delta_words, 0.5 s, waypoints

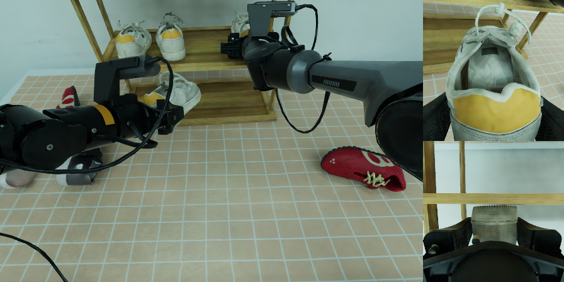R 87 271 581, 0 25 97, -100 0 0, 59. L -97 295 348, 45 50 74, 89 -29 -34, 62. Camera 496, -2 73 68, 100 2 0

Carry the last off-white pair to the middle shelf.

R down 15 away 13 tipnear 2 close 35 L left 3 up 55 away 13 tipaway 7 ccw 11 tipleft 10 close 41
